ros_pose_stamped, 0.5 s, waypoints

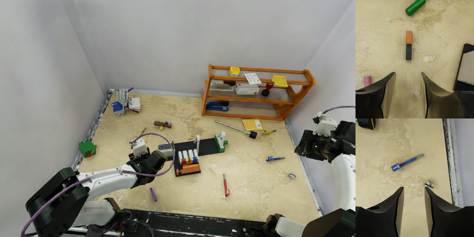R 293 -439 190, 65 -11 -75, -17 -99 0, 31. L 249 241 43, 71 41 -57, 51 -86 0, 37. Camera -83 53 819, 62 4 -79, 8 -100 2
right_pose: {position: {x: 0.2934, y: -0.4388, z: 0.1895}, orientation: {x: 0.933, y: -0.080, z: 0.351, w: 0.030}}
right_gripper: {position: 0.0308}
left_pose: {position: {x: 0.2492, y: 0.2415, z: 0.0433}, orientation: {x: -0.856, y: -0.232, z: -0.446, w: 0.121}}
left_gripper: {position: 0.0372}

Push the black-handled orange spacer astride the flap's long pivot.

right_pose: {position: {x: 0.2934, y: -0.4385, z: 0.1896}, orientation: {x: 0.933, y: -0.079, z: 0.351, w: 0.029}}
right_gripper: {position: 0.0312}
left_pose: {position: {x: 0.2810, y: 0.2611, z: 0.0158}, orientation: {x: -0.859, y: -0.228, z: -0.442, w: 0.120}}
left_gripper: {position: 0.0364}
